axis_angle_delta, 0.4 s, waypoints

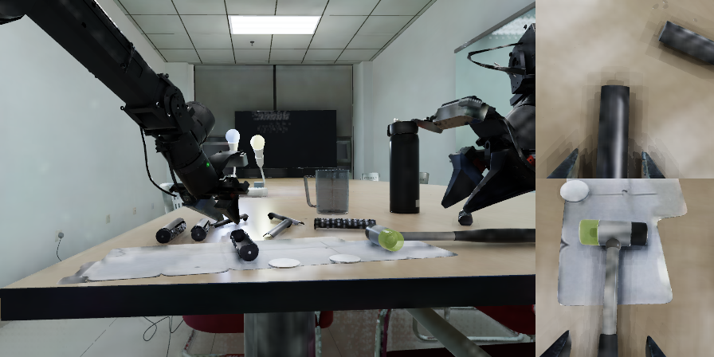R 404 -254 57, -9 72 -69, 99 12 0, 42. L 592 78 12, 55 -37 -75, -55 -83 0, 35. Camera -46 -13 97, 100 2 -2, 2 -100 -1

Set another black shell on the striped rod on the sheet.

right position: 0.0 0.0 0.0; rotation: -0.91 -0.21 0.36 0.1; gripper: 4.2
left position: 0.0 -0.1 0.0; rotation: -0.99 -0.04 -0.12 0.5; gripper: 0.0
